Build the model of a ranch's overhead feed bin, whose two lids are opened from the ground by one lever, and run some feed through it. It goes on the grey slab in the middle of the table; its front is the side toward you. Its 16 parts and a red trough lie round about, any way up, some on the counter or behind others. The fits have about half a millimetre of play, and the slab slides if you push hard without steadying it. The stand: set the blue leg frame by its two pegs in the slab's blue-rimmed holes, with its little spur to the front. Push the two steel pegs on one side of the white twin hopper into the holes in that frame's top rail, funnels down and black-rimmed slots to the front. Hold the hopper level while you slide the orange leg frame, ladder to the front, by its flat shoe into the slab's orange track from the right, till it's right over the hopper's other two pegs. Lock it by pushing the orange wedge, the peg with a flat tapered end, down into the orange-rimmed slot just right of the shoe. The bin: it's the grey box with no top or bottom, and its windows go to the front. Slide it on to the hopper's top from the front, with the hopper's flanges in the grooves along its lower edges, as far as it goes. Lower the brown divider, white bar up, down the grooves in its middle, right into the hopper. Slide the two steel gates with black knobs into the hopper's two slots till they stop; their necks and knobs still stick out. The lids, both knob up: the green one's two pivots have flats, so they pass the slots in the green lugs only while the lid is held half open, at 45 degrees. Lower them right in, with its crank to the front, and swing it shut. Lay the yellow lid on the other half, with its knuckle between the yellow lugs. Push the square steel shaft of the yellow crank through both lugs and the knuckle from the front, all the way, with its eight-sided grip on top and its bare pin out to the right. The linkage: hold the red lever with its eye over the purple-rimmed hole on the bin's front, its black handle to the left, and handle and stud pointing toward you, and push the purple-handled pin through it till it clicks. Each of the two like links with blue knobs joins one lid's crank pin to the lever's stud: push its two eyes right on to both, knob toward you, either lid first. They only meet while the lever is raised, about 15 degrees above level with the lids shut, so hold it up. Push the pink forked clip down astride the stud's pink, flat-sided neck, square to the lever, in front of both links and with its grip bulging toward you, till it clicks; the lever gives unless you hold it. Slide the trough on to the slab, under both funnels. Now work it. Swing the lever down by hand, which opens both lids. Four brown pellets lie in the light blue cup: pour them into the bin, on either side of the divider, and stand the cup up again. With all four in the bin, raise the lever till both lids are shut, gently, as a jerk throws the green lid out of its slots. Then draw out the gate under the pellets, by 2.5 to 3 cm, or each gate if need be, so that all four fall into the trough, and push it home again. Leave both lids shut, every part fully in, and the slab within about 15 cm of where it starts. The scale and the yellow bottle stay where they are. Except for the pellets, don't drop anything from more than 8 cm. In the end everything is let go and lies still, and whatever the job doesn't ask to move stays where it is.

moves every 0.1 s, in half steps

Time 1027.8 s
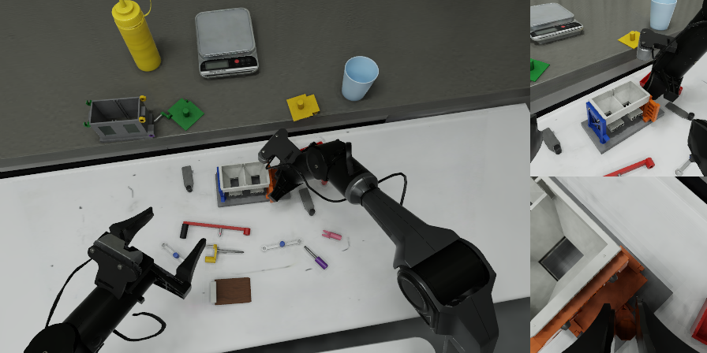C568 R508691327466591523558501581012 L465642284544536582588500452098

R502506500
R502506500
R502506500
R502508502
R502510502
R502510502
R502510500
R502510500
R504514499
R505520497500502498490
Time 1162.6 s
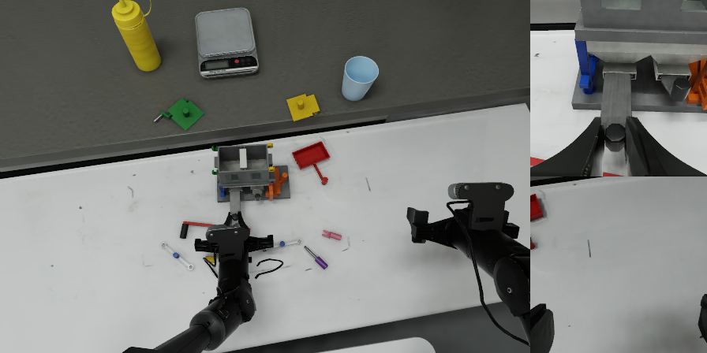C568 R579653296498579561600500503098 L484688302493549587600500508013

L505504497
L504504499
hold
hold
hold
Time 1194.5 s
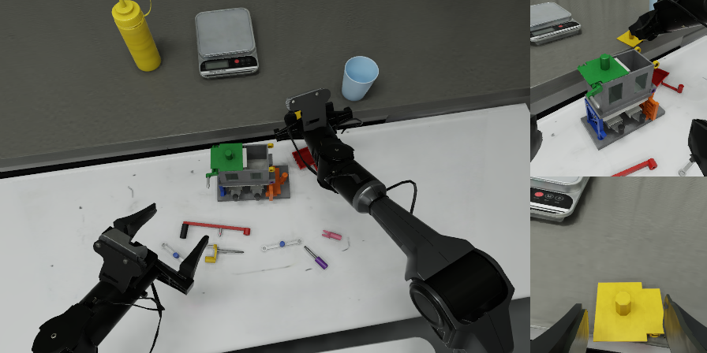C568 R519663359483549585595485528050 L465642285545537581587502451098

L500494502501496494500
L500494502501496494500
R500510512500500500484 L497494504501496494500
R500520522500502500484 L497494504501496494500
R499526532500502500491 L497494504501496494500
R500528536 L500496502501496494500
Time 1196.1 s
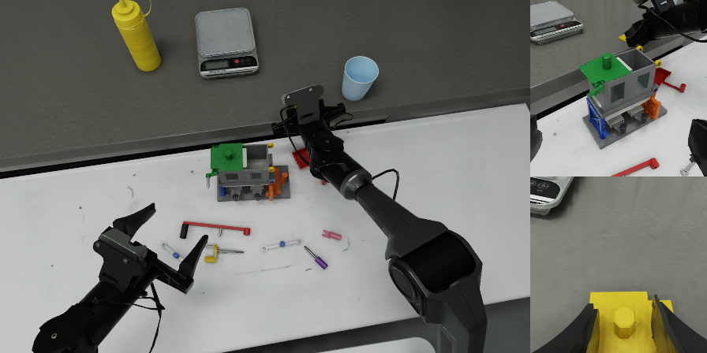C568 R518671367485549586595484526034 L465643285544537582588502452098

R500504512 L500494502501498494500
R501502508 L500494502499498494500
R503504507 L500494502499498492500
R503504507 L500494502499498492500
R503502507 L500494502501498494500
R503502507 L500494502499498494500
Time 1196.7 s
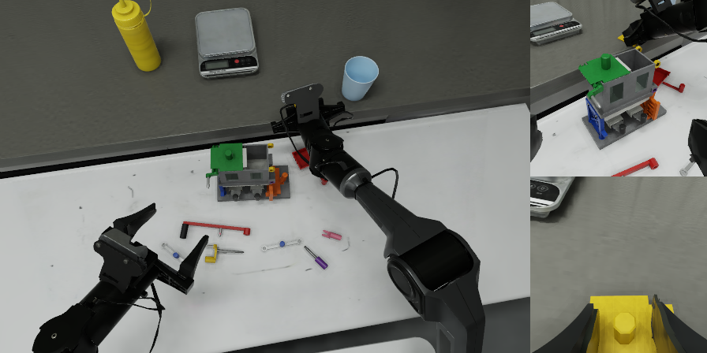C568 R518671368484549586595484526034 L465643285544537582587503451098

R503502505 L500494502499496494500
R502502502 L500496502499498494500
L500496502
L500496502
L500496502
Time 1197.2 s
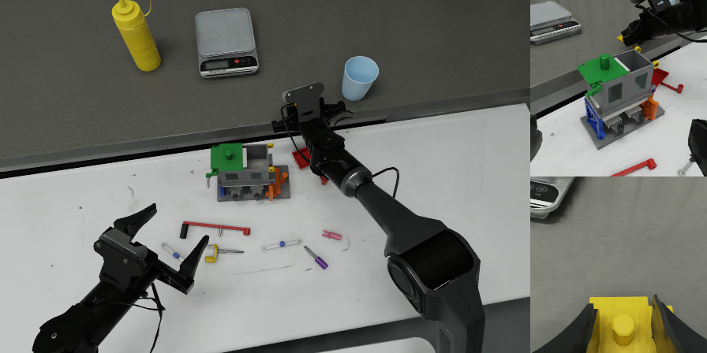C568 R518671368484549586595484527034 L466642285545537581587502451098

L500496502
L500496502
L500496502
L500496502
L500496502
L500496502
L500496502
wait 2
R500502500500500500467
R500502500500500500467
R502500500500500500481
R500502498500500500487
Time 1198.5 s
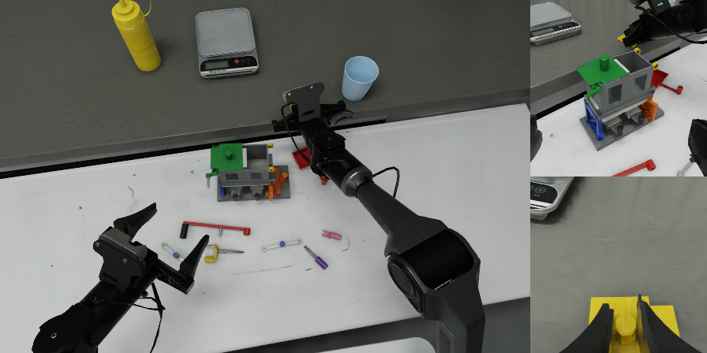C568 R519671368484549586595485527014 L466642285545537581587501451098

R500502498500500500487
R498502498500500500487
hold
hold
hold
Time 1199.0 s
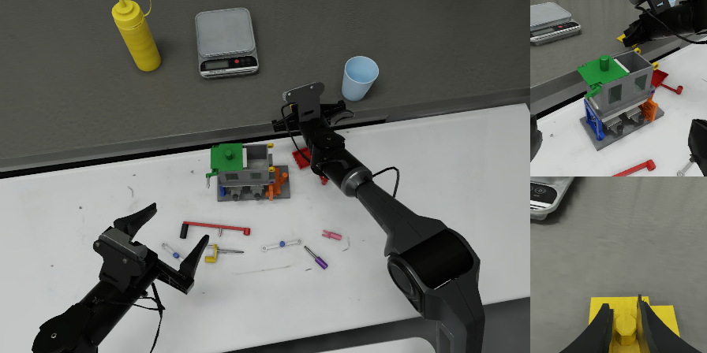C568 R519671368484549586595484526014 L466642285545537581587501451098

hold
R500498498
R500492498
R500484498
R500476498
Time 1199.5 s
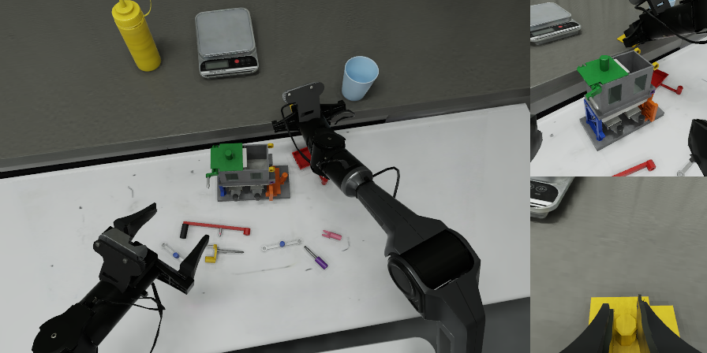C568 R519671368484549585595484527014 L466642285545537581587501451098

R495454495
R491430492501502504490
R475412468501506508490
R458396447504506511490
R446394435506506513490
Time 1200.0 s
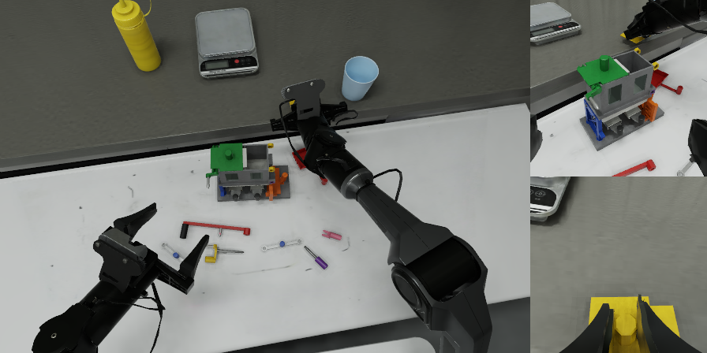C568 R518665363489553584597486522014 L466642285545537581587501451098

R439406427508506513490
R448428431506506513490
R452442432504508513490
R456442432504508511490
R458442435507508509490
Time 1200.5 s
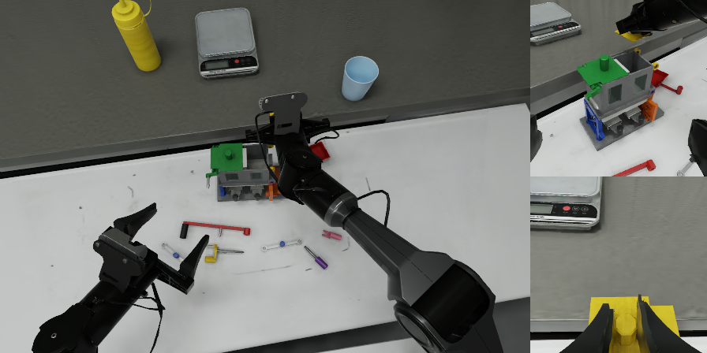C568 R508657350490553584599493516014 L466642285545537581587501451098

R456446432507508507490
R456452432507506507490
R462458435507506507490
R466466444507504505490
R473470455508504503490
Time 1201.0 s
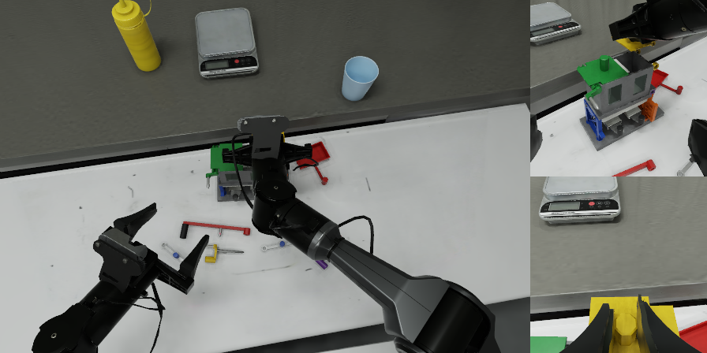C568 R498652334492553585600500509014 L466642285545537581587501451098

R481474467508502499490
R487474478509502497490
R488478484509500497490
R492478487509500497490
R492480489509500497490
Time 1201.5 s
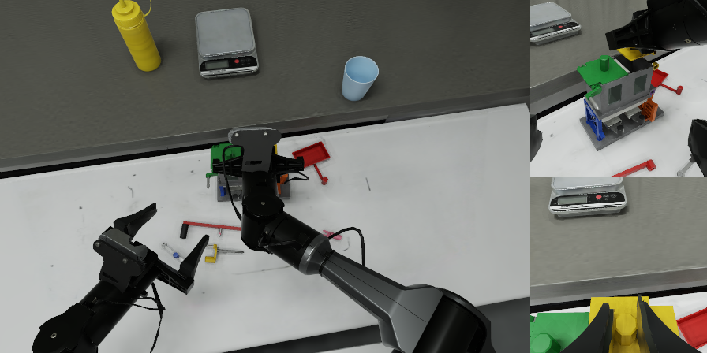C568 R495652329493553584600502507014 L466642285545537581587501451098

R493478493509498495490
R496482497511498496490
R498488502511498496490
R499492504509498495490
R497490504509496495490
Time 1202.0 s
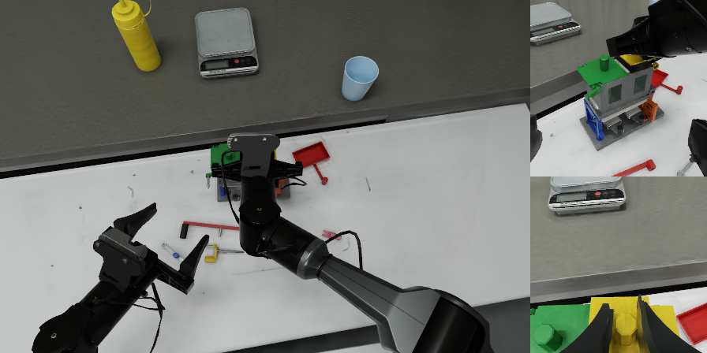C568 R495654328494553585600502506014 L466642285545537581587501451098

R495486503509496495490
R495484505509496495490
R495480505509496495490
R495480505509496495490
R495480505509496495490
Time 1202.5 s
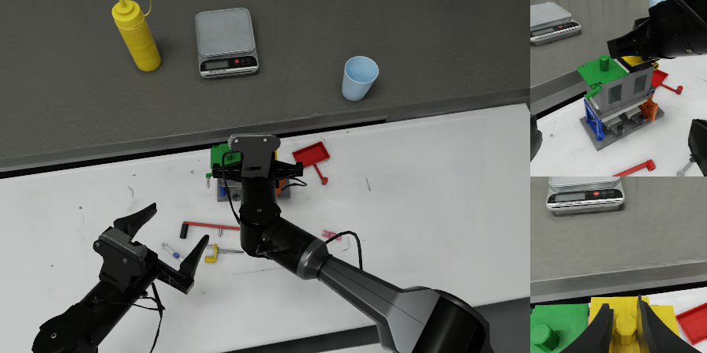C568 R495654328494552585600501506014 L466642285545537581587501451098

R495484503507496495490
R496488501505498497490
R498490502
R498492502
R498494502
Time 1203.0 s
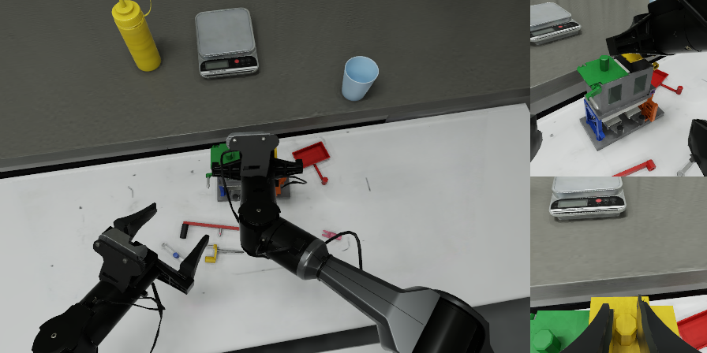C568 R495652328494550586600500507014 L466642285545537581587501451098

hold
hold
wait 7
R500504498500498498490
R501506496498496498490
R501510496
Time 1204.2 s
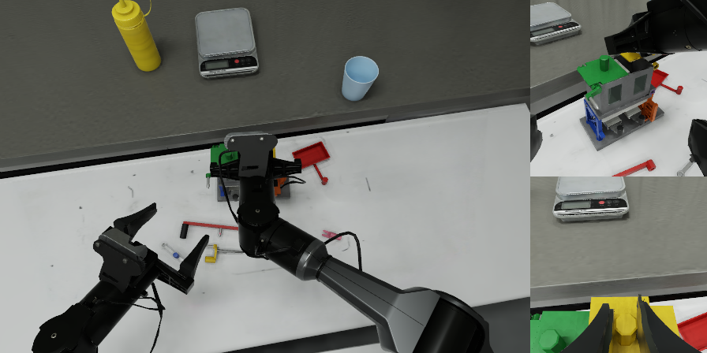C568 R494652328493550586600500508014 L466642285545537581587501451098

R500512498
R500514498
R500514498
R500512498
R500510498
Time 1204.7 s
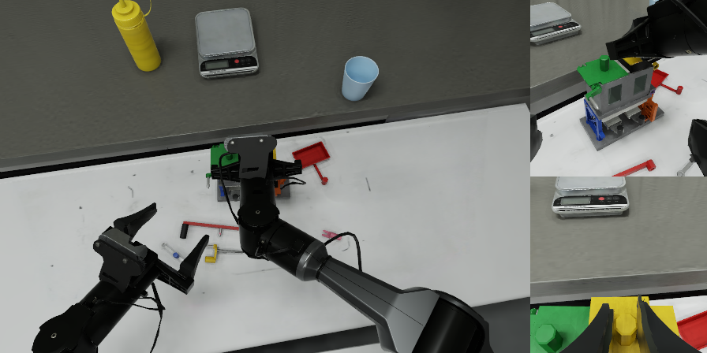C568 R495653328493550586600498509014 L466642285545537581587501451098

R500508500
R500508500
R500508498
R502508498
R502504500
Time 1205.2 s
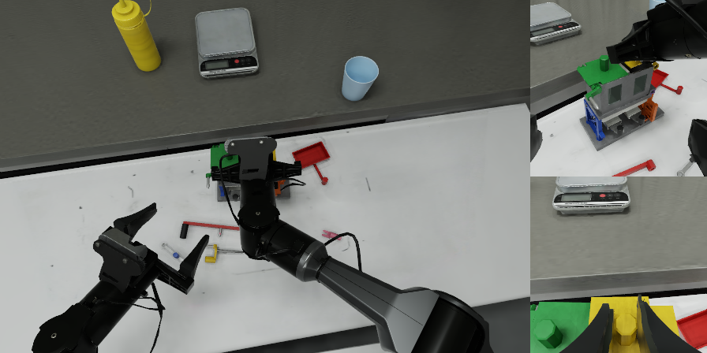C568 R494654328493551586600499509014 L466642285545537581587501451098

hold
hold
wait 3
R504496503500502498490
R504496503501504496490
R504494503
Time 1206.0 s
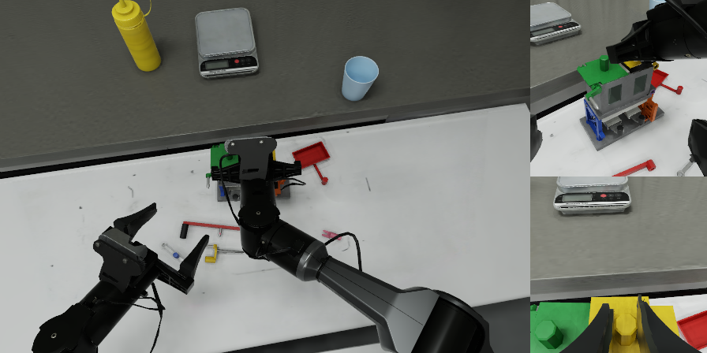C568 R494654328493550586600499509014 L466642285545537581587501451098

R504496503
hold
hold
hold
hold
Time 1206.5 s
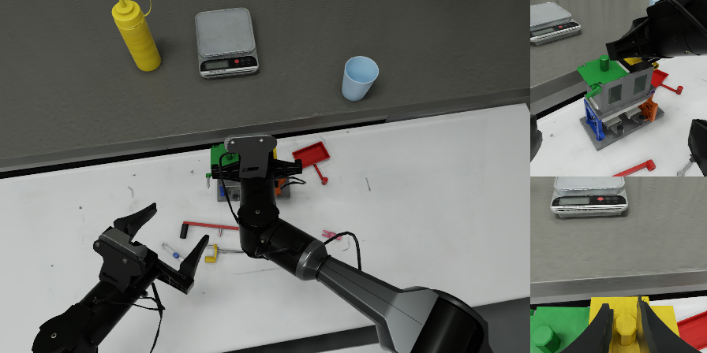C568 R495653328494550586600498508014 L466642285545537581587501451098

R498504498
hold
hold
hold
hold
hold
R498500498
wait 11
R500500498498500502490
R501500496
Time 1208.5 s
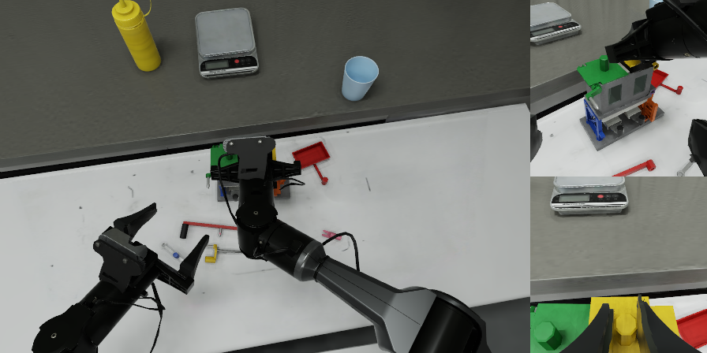C568 R494654328494551586600497508014 L466642285545537581587501451098

hold
hold
hold
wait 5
R500498500
R500502500
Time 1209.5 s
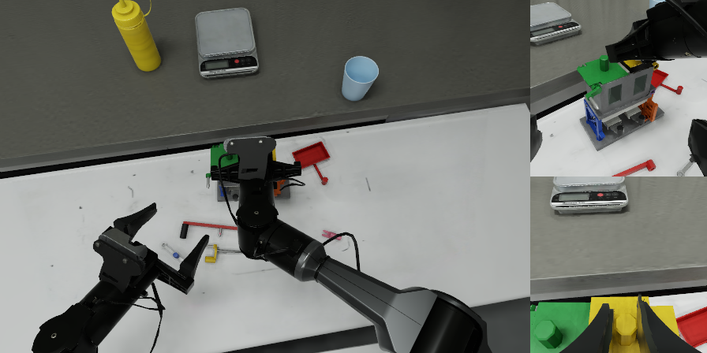C568 R495654327494551586600498508014 L466642285545537581587501451098

R500504500
R500504500502500500490
R500504500
R500504502504498503490
hold
R495500503
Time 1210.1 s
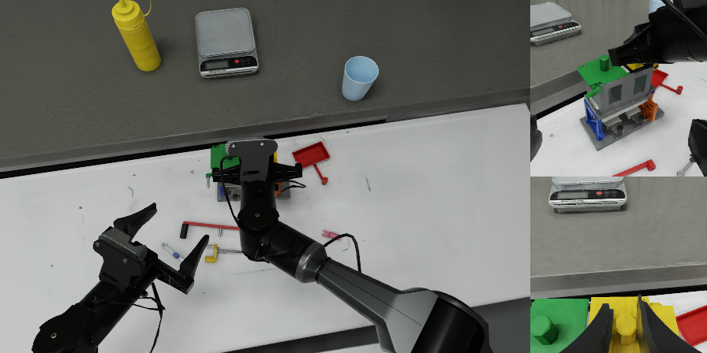C568 R495655327494551586600498508014 L466642285545537581587501451098

R497504504
R497506506504500501490
R497508506
R497510506
R497516504
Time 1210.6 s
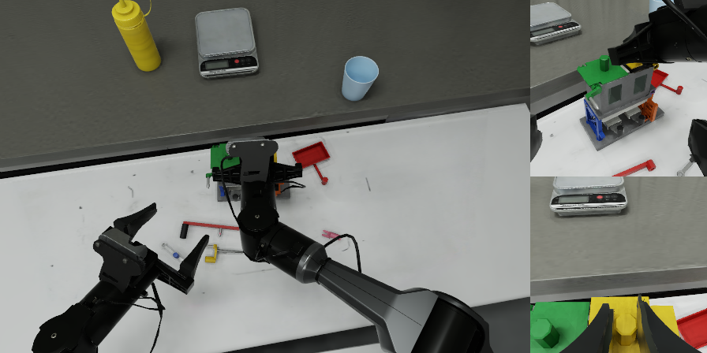C568 R495654328494549587600499508014 L466642285545537581587501451098

R497520504
R497520504
R495518503
R497518504
R497520504
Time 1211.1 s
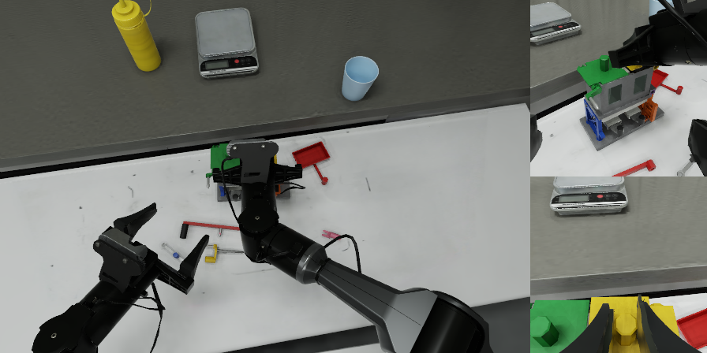C568 R495655327493549587600500508014 L466642285545537581587501451098

R497518504
R497518504
R497516504
R497516504
R497516504
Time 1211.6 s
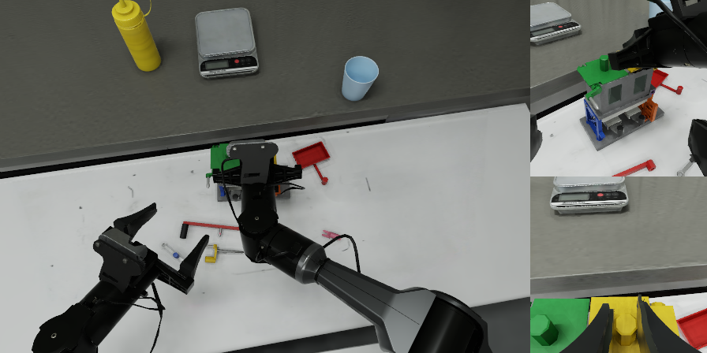C568 R495656328493549587600499508014 L466642285545537581587501451098

R497512504
R500508502
hold
hold
R500500500
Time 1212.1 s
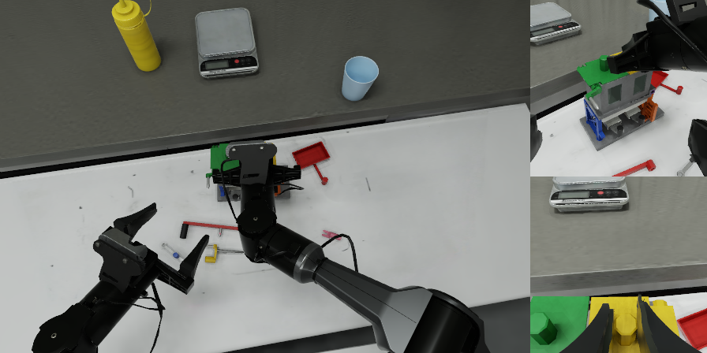C568 R495657328493549587600499508014 L466642285545537581587501451098

R500498498
R500498498500500500514
R500500498500500500510
R500500498500500500507
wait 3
R502494490 L506518499499504508493
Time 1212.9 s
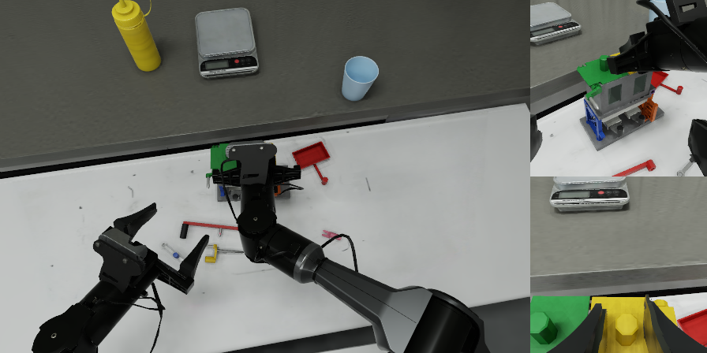C568 R495657328493549587600499508023 L466642285545537581587501451097

R503490482 L515536496497508520493
R507484471 L517552495493514531487
R508476463 L519562493491518541490
R521470457500494500508 L516566490492524551486
R536468455498486500508 L514568486494532564490
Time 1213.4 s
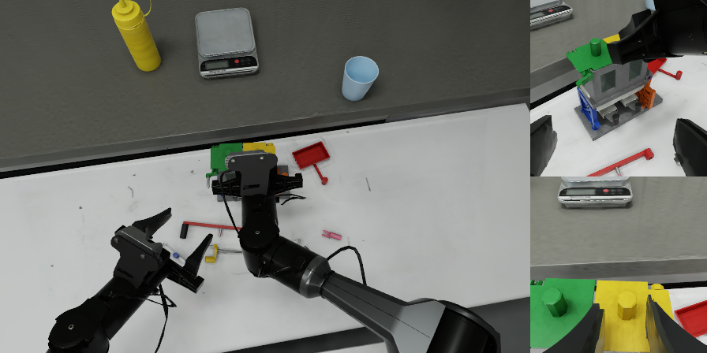C568 R496655321491549587599498512028 L469648286545544578585504448076

R545474459498474500515 L511568483495536572486
R546478465498464500512 L506566485497536572490
R543484470500458498517 L500560488499534571486
R539488470500456500512 L493556491503532569490
R537490470502456502516 L491550494505530568486
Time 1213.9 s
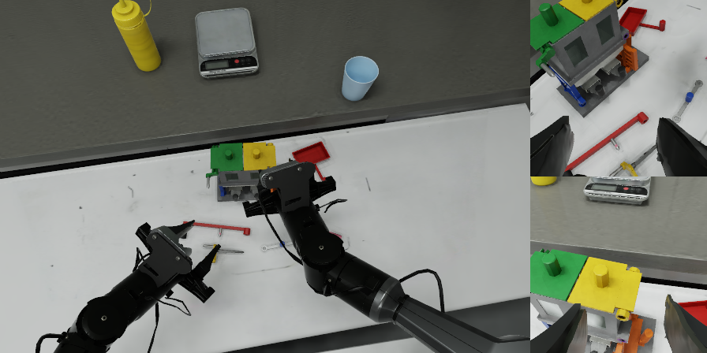C568 R506650313469549581593499536054 L474657283545561566573518434052

R535492469501454504512 L488546496505530568491
R536492467501456504517 L486542502507530568489
R532494465503456507512 L483540503509530568492
R532494463503458509516 L483538507511532569500
R532494463502460511511 L482534511513534569500
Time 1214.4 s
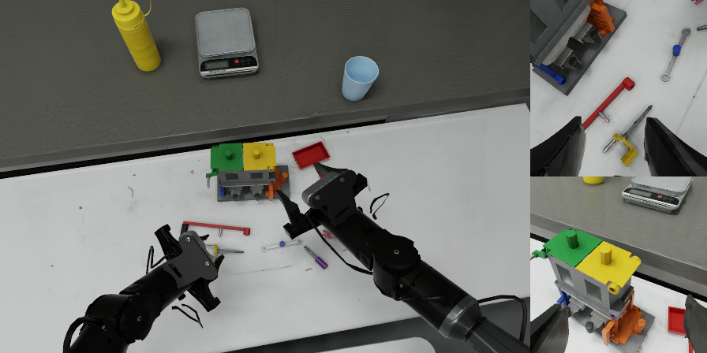C568 R515647307445545571578498562080 L477666279536576553558527423039

R535492459502462512517 L483532516517536570500
R537490457504464513512 L483530520519538570500
R537488457504472515511 L484530524519542572500
R537486459501478516506 L486526526519544570500
R518490477497488518500 L489526529519544570500
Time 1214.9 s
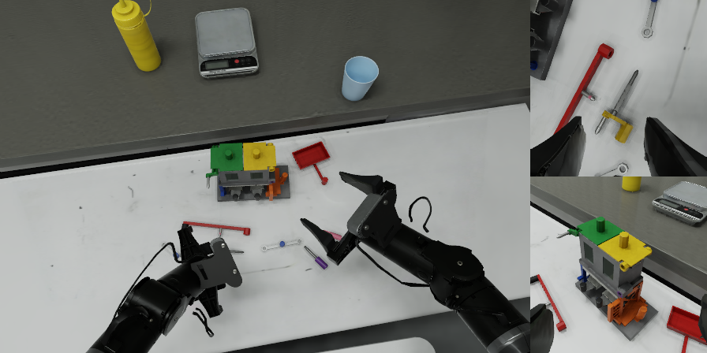C568 R526644297430540560563493578098 L478675276520589542536533413039

R501492492493496517500 L491526531521546568500
R491494503491500517500 L491524533522546564500
R491496509489504517500 L490516535523546558500
R491496509489504518500 L490508539524542550500
R490496511489504518500 L487496541526538543500
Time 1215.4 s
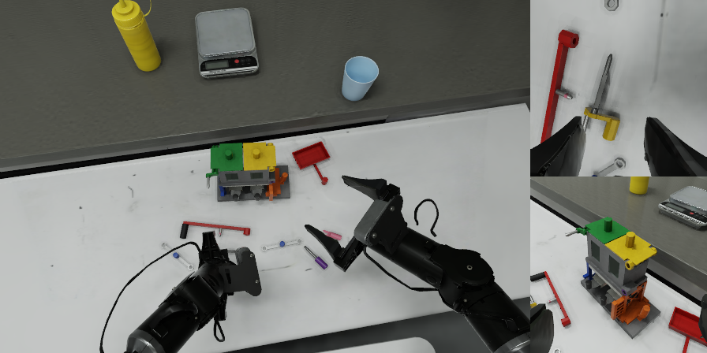C568 R526644296428539558560492580099 L480684274503594535516534407039

R492498511489504517500 L487492542527536537500
R494498511490506515500 L487492542527536535500
R497496508494504511500 L489492543527536535500
R497494506497504508500 L489492543527538535500
R498496502 L489492545527538533500
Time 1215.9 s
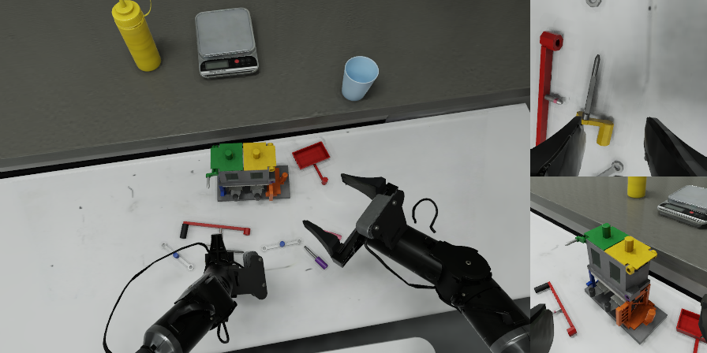C568 R526643297427536558562500578099 L480687273497594533509534406039

L489488545527536533500
L486482546528534529500
L486478546528534525500
L486474546529534523500
L486474546527534523500
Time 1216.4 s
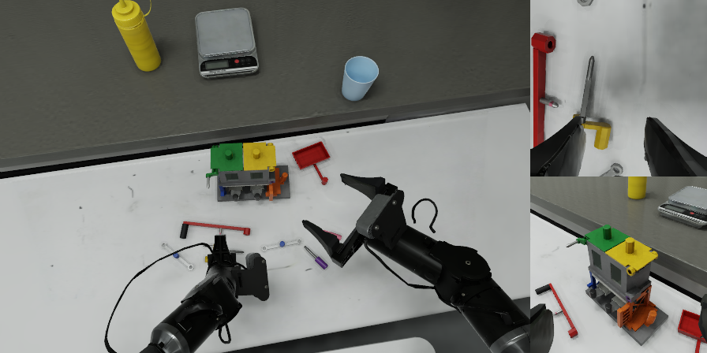C568 R525643297427536558562500578099 L481689273495594533507534406039

L486474546527534523500
L486474546529534523500
L486476546527532523500
L485478542525530522500
L482480534521524522500
L481484529517520521500
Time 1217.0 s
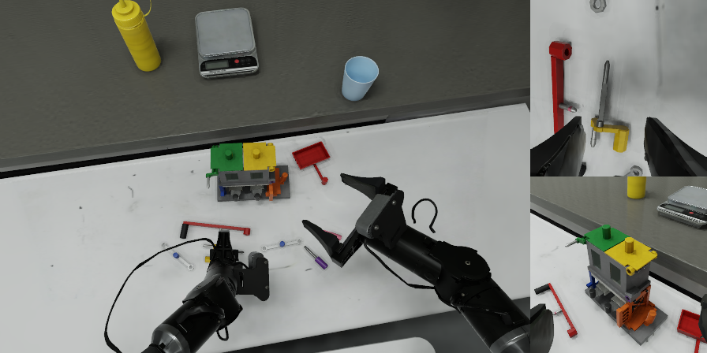C568 R525643297427536558563500578099 L481687276495592539499539408039

L482486523513518518500
L484486522512514514500
L487488518510512512500
L490490515509510509500
L492494511507506507500
